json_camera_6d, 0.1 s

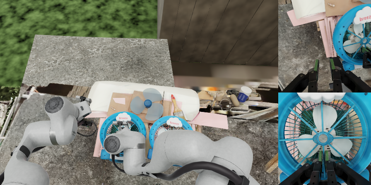R -101 295 1051, 2 25 97, 100 0 -3, 4. L -294 172 963, 4 37 93, 97 20 -12, 26. Camera 1209, 0 -49 -87
{"right": {"position": [-0.101, 0.295, 1.051], "rotation": [0.009, -0.969, 0.247, 1.000, 0.003, -0.025], "gripper": 0.004}, "left": {"position": [-0.294, 0.172, 0.963], "rotation": [0.229, -0.906, 0.355, 0.973, 0.196, -0.125], "gripper": 0.026}}

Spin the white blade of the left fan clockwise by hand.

{"right": {"position": [-0.098, 0.300, 1.054], "rotation": [0.010, -0.968, 0.250, 1.000, 0.003, -0.025], "gripper": 0.000}, "left": {"position": [-0.294, 0.173, 0.963], "rotation": [0.228, -0.907, 0.354, 0.973, 0.196, -0.125], "gripper": 0.026}}
